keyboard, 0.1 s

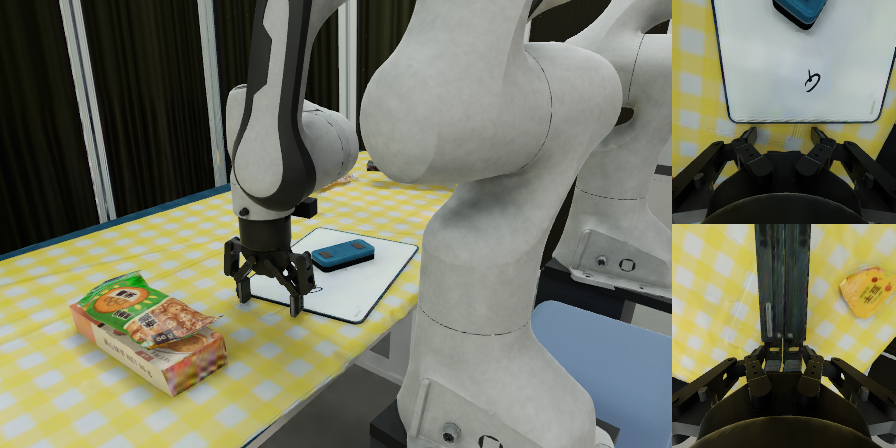R 321 351 1275, 1 100 -2, 17 1 99, 58. L -101 404 664, 0 100 0, 90 -1 -43, 85. Camera 412, 0 38 93, 100 0 0

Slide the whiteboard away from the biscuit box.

R> r3 x40 L> d2 w5
